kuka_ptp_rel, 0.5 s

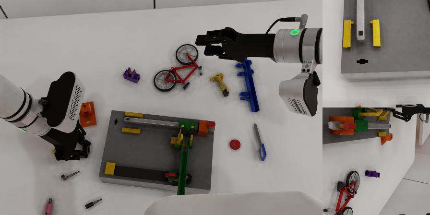R joints 32 91 -105 -56 113 52 177, 477 -94 184, 42 77 -48, 5 51 86, 32. L joints -83 -94 60 -45 134 53 -40, 348 177 23, -8 -35 -93, -97 23 0, 20. Camera 87 33 753, 42 -4 -91, -10 -100 0

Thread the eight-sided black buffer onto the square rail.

R: GRIP(32.6)
L: PTP_REL {A1 0.30, A2 -0.33, A3 0.04, A4 0.76, A5 0.10, A6 0.18, A7 -0.35}
L: GRIP(0.0)
